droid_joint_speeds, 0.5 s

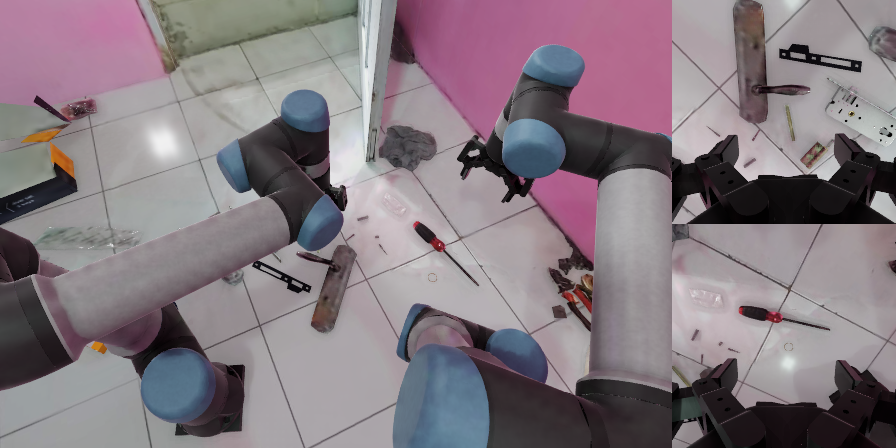R joints -205 -116 116 -90 -89 18, 332 -307 314, -1 2 -100, -68 -74 -1, 85. L joints -235 -99 116 -107 -90 -214, 346 52 242, 0 0 -100, 35 94 0, 84. Camera -122 30 956, 51 -3 -86, -6 -100 0

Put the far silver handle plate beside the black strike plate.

done
